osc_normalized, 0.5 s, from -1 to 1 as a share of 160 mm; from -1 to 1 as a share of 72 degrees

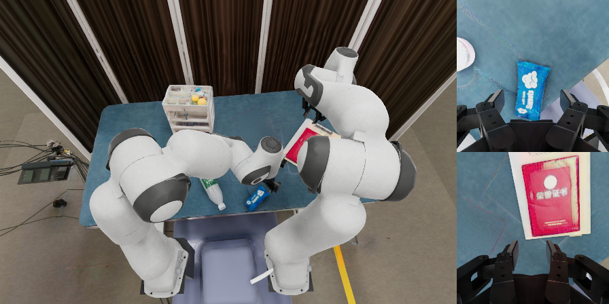R 500 -377 262, -1 9 -100, -72 -69 -6, 36. L 259 -167 108, 0 -2 -100, -62 -78 1, 70. Camera -164 -34 1118, 51 1 -86, -2 -100 -2

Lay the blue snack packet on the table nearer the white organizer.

[-0.173, 0.285, 0.242, -0.062, 0.009, -0.395, 0.16, -0.082, 0.106, -0.303, 0.013, 0.001, -0.128, -0.65]
